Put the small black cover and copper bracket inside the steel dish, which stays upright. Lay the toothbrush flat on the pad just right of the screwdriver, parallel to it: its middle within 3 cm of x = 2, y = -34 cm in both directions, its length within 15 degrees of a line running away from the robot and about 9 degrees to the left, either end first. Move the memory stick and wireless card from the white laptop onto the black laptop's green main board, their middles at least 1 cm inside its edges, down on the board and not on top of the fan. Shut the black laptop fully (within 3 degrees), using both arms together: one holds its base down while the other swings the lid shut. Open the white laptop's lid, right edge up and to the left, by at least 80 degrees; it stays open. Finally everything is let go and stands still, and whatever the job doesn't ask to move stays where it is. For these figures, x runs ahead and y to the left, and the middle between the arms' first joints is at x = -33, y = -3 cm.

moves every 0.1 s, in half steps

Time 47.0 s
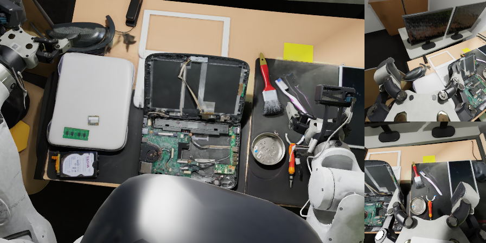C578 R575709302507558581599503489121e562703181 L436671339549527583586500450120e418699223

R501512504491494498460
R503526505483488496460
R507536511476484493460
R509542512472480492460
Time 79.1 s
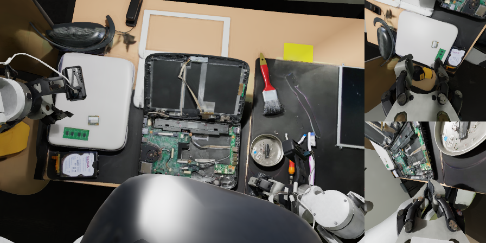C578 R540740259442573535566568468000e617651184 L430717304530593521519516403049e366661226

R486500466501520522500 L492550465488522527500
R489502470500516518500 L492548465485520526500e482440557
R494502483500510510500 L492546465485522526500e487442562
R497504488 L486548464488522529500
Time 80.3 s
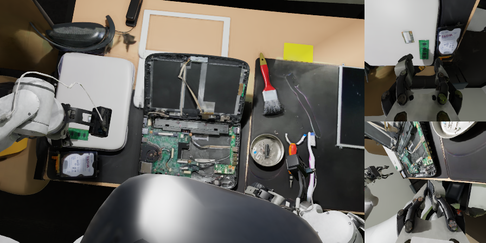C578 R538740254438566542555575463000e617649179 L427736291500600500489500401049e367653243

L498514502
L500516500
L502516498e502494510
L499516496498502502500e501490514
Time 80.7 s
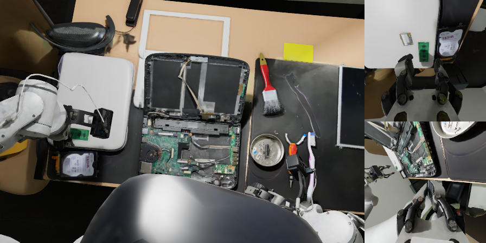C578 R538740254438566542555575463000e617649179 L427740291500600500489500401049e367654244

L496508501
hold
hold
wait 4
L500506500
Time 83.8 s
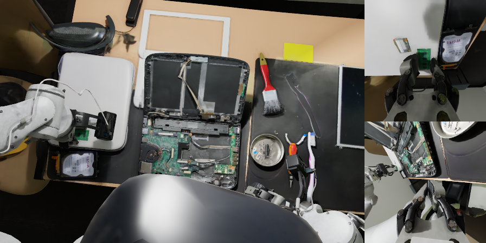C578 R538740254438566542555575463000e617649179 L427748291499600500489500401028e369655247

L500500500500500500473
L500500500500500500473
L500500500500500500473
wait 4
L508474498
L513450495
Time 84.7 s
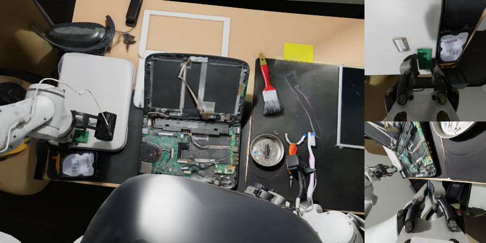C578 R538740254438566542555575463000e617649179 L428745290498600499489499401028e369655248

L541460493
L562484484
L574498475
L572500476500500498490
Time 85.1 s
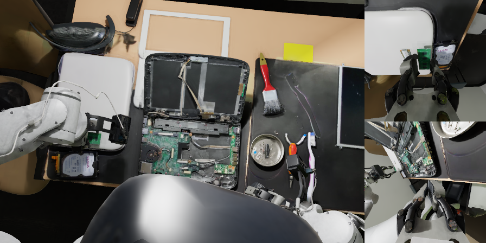C578 R538740254438566542555575463000e617649179 L438741287497600500490500401028e373659250

L574498475e533530528
L574498473499500496490e534522531
L571498478
L572498476
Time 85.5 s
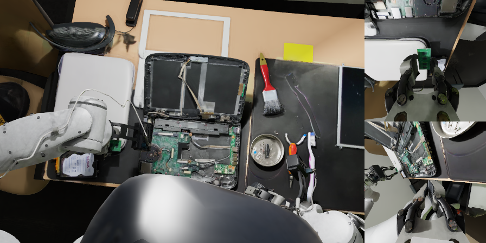C578 R538740254438566542555575463000e617649179 L452741282498600500491500400028e380665256

L572498476502500498490
L571498476e545510545
L572498476500500500490e550496559
L567498481
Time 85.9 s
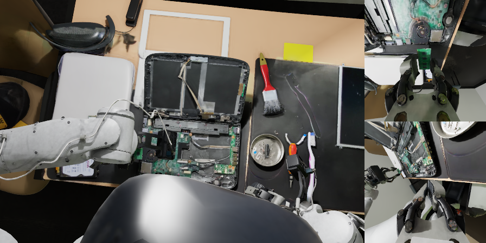C578 R538740254438566542555575463000e617649179 L466741277499600500492500400028e390669263

L567498481500500500490
L569500479
L567500481
L567500479
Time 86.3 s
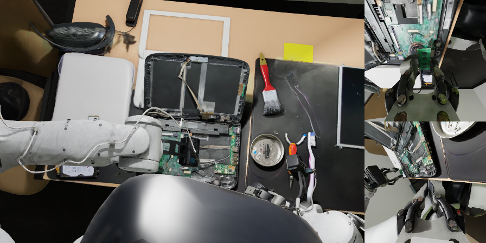C578 R538740254438566542555575463000e617649179 L479741272499600499493499400028e402669272

L569502479502500500490
L563502480
L544518486e548492524
L527528492e535488519
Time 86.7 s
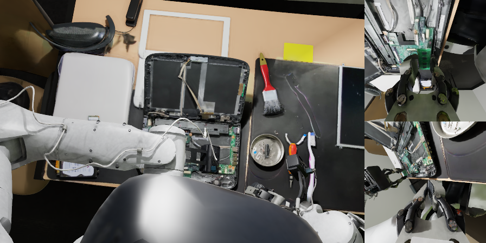C578 R538740254438566542555575463000e617649179 L490744269499600500493500400028e413669276

L516530497
L510518498
L506518499
L503520497e513476520
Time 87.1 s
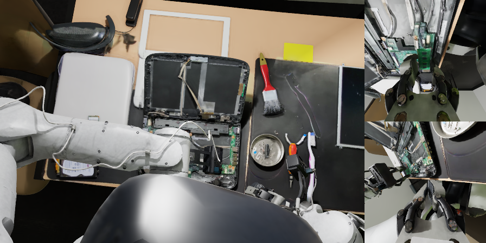C578 R538740254438566542555575463000e617649179 L492748268499600500493500400028e416669278

L501520496e515468523
L498514509
L501514504
L502514500
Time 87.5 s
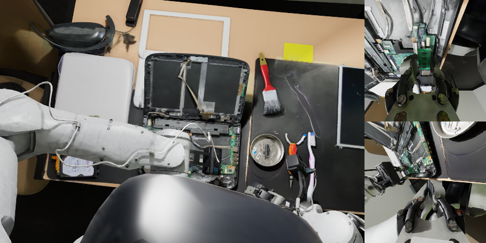C578 R538740254438566542555575463000e617649179 L492751269499600500493500400028e417665280

L502514498e513482513
L501510496e511482514
L501502506
hold
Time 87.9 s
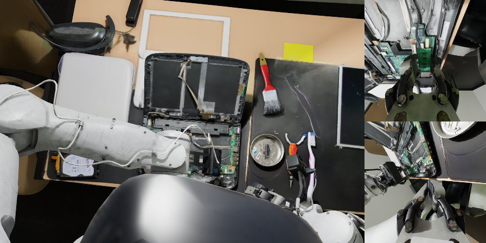C578 R538740254438566542555575463000e617649179 L492753268498600500493500400028e419663282

hold
hold
L502500500500498500514
L502500500500498500511
L500500500500500500509
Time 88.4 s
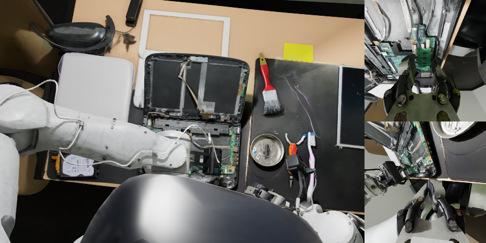C578 R538740254438566542555575463000e617649179 L492753268499600500494500400036e419663282

hold
hold
hold
L498468500
L495436503
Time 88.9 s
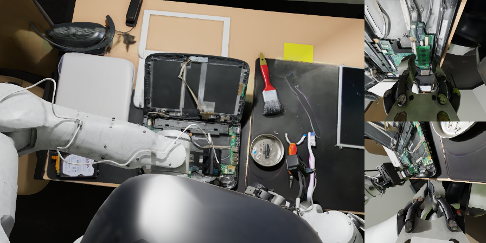C578 R538740254438566542555575463000e617649179 L491749268498600500493500400037e418662282

L474444520502498498508
L450468534502496498508e447448512
L437480539500496500505e442446507
L459486529
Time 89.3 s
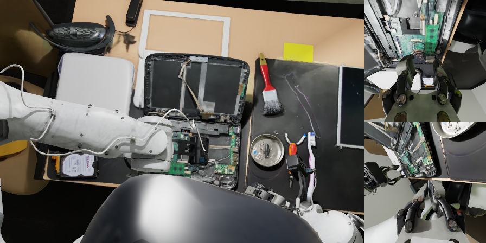C578 R538740254438566542555575463000e617649179 L482742274499600500495500400044e408653284

L461492525
L449492528
L434490537500496500500e442460488
L456492524e464466494
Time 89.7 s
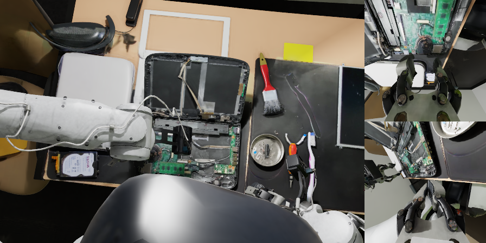C578 R538740254438566542555575463000e617649179 L473741280499600500496500400044e399648282

L455492526
L447492530500498500500
L435490539
L459492526
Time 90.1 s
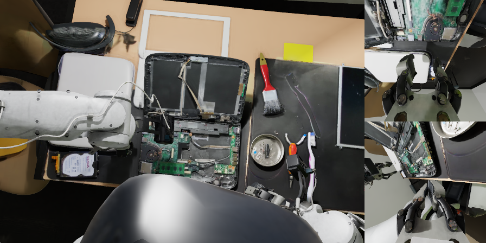C578 R538740254438566542555575463000e617649179 L462739286499600500497500400044e391643279

L459492526500496500500
L447492530
L435492539
L455494528
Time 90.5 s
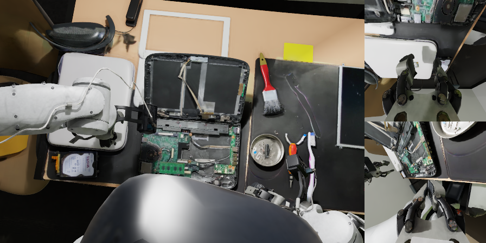C578 R538740254438566542555575463000e617649179 L452738291499600500498499400044e384639274

L457494528502496500500
L455494528
L451494529500496500500
L462494523
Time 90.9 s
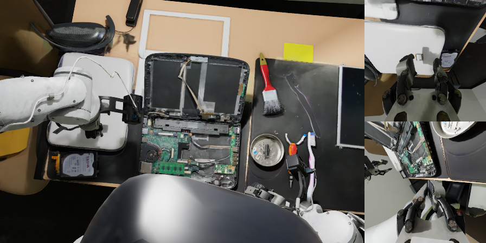C578 R538740254438566542555575463000e617649179 L444736296499600500499500400044e379637270

L469494519
L482496512
L488506509
L491514506502498500500
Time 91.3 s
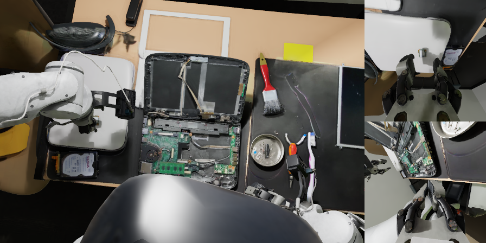C578 R538740254438566542555575463000e617649179 L441736299500600500500500400044e378636269

L489516505
L490516500
L490514502
L490514500
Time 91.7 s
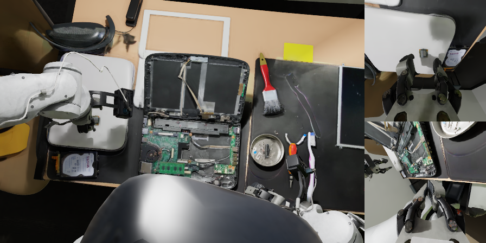C578 R538740254438566542555575463000e617649179 L439739300500600501501501400044e378637269

L490514502
L494510499
L498506498
hold
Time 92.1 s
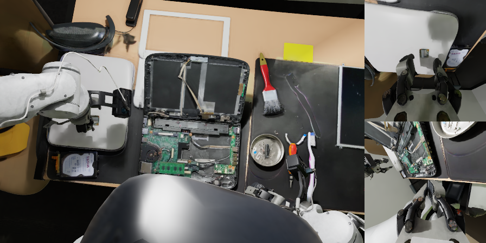C578 R538740254438566542555575463000e617649179 L438740300500600500501501400044e378637269

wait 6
L500506500
L500512500
L500512498
L500512500
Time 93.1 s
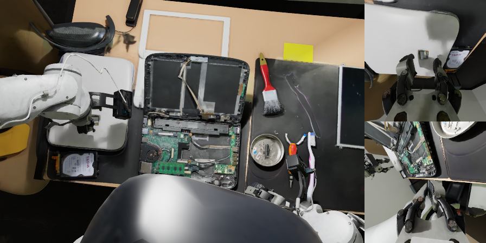C578 R538740254438566542555575463000e617649179 L438742300500600500501500400044e378638269

L500512502
L500512500
L500512500
L500514500
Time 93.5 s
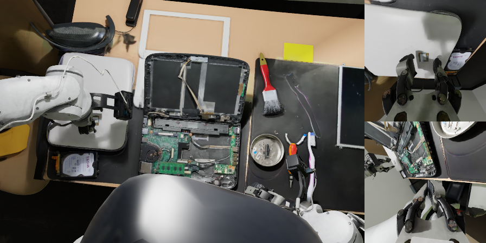C578 R538740254438566542555575463000e617649179 L438744300500600500501500400044e379639270

L500512500
L500510500
L500510500
L500510500
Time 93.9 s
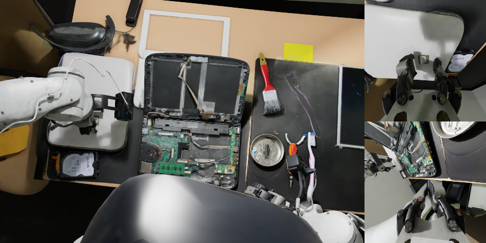C578 R538740254438566542555575463000e617649179 L439747300500600500501500400044e380640270

L500508500
L500506502
L498506502
L498506500
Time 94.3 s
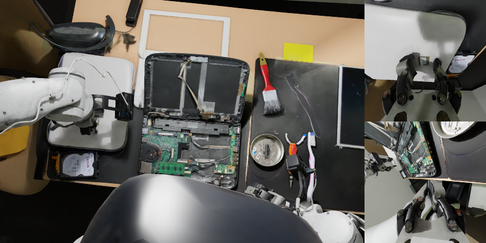C578 R538740254438566542555575463000e617649179 L439748300500600500501500400044e380640270

L500500500
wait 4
L500498500
L500498500500500500460
L500498500500500500460
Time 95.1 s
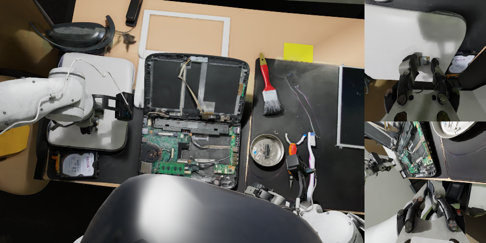C578 R538740254438566542555575463000e617649179 L439748300500600500501500400028e380640270

L500500500500500500469
L500498500500500500476
L500498500500500500476
L500498500500500500476
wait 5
L508474498
L515448495
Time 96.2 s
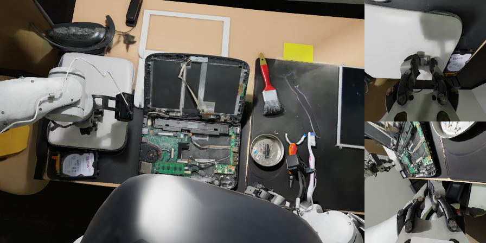C578 R538740254438566542555575463000e617649179 L439745299499600499501499400025e380640271

L543460492
L564484486
L575496477
L546498486
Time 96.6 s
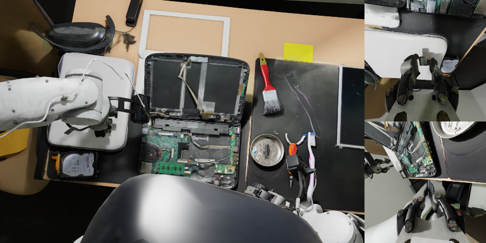C578 R538740254438566542555575463000e617649179 L450741297500600500501500400025e384640274

L546502486e523522513
L559502481e535530521
L576502475
L546502484
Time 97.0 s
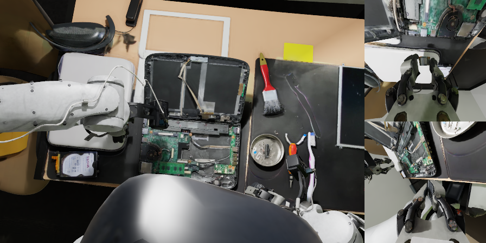C578 R538740254438566542555575463000e617649179 L460741294499600500501500400025e390644278

L544502486
L558502483
L575502477
L546502486
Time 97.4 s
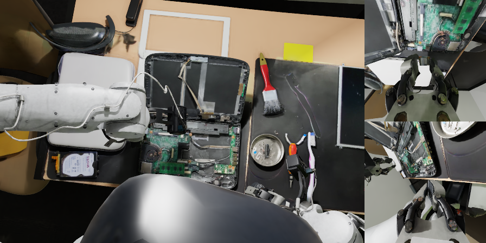C578 R538740254438566542555575463000e617649179 L472741290500600500500500400025e400648282

L546502484
L557504481
L571502476
L544502486
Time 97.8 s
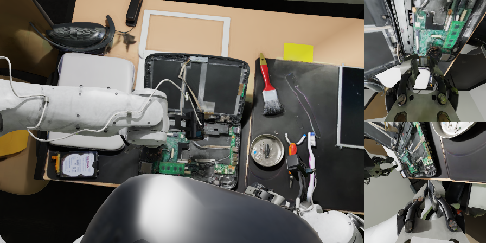C578 R538740254438566542555575463000e617649179 L482741286500600500500500400025e408650285

L529518492e535500511
L523530493e535502509
L523530495
L516518498
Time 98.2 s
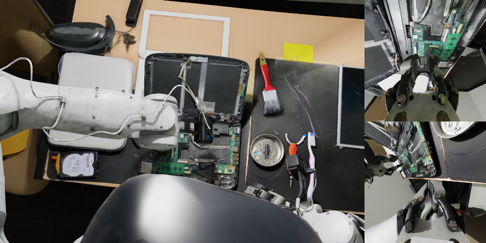C578 R538740254438566542555575463000e617649179 L487745285500600500500500400025e414651286

L507520496
L502522500
L502522498
L502518498
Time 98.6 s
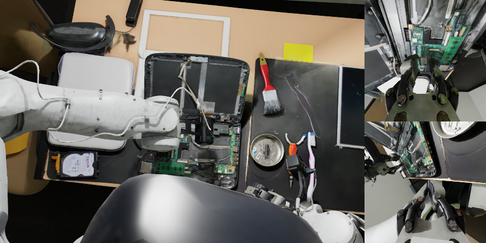C578 R538740254438566542555575463000e617649179 L487749285500600500501500400025e415653286

L502518498
L502518498e509498502
L502518498e511498502
L500510502
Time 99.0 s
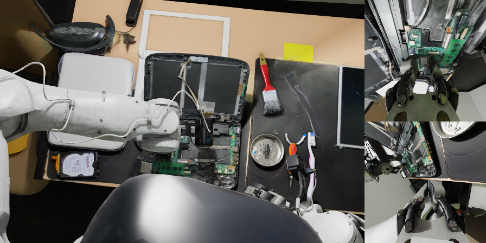C578 R538740254438566542555575463000e617649180 L487752285499600500500500400025e417653286

L500504502
hold
hold
L502502502
L502502502
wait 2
R487512507 L502500502500500500514
R474526512 L502500500500500500511
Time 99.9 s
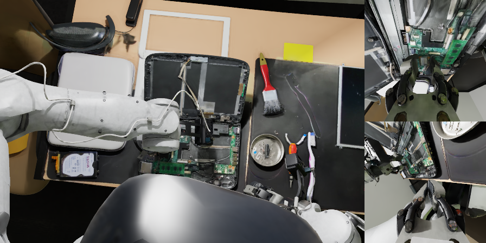C578 R537740255438566542555575463000e617650180 L487752285500600500500500400025e417653286

R464534512 L502472500500500500509
R464536512 L502444502
R470530511 L511434524502500498536
R473526508 L517438541502502500536
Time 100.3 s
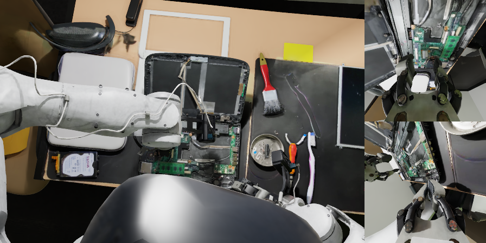C578 R530747258438566542555575463000e615658186 L488743287499600500500500400054e416649287

R477524507 L519444547500502500524
R486514503 L524448552502502500507
R496506501 L525450556
L524452554500502500500e523460513
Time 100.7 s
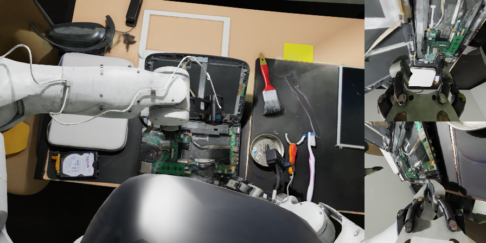C578 R528749259438566542555575463000e613661188 L492734295499600500499500400069e418644289

L525452556e525456513
L524450560502502500500
L521452557502504500500
L522450554
